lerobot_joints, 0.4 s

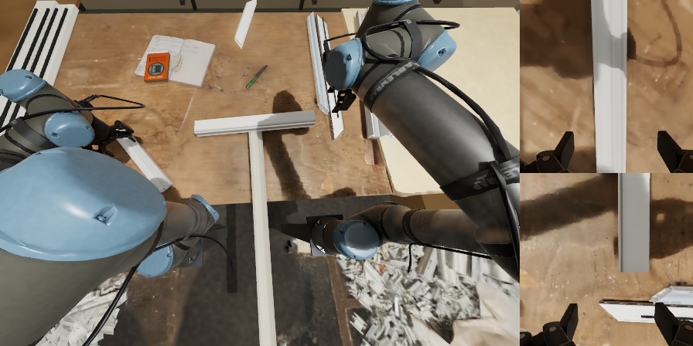R joints -73 -86 -104 -82 89 -73, 471 -300 231, 0 1 -100, 100 0 0, 82. L joints -46 -86 -121 -64 91 5, 388 500 114, 0 0 -100, 63 -77 0, 88. Camera 70 6 737, 28 -5 -96, -7 -100 3
{"right_j1.pos": -72.6, "right_j2.pos": -86.1, "right_j3.pos": -103.6, "right_j4.pos": -81.9, "right_j5.pos": 89.2, "right_j6.pos": -72.6, "right_grip.pos": 94, "left_j1.pos": -46.0, "left_j2.pos": -86.0, "left_j3.pos": -121.4, "left_j4.pos": -63.9, "left_j5.pos": 91.0, "left_j6.pos": 4.7, "left_grip.pos": 100}

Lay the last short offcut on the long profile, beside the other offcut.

{"right_j1.pos": -72.6, "right_j2.pos": -86.1, "right_j3.pos": -103.5, "right_j4.pos": -81.9, "right_j5.pos": 89.2, "right_j6.pos": -72.6, "right_grip.pos": 94, "left_j1.pos": -45.6, "left_j2.pos": -87.7, "left_j3.pos": -121.4, "left_j4.pos": -62.6, "left_j5.pos": 90.9, "left_j6.pos": 4.5, "left_grip.pos": 100}
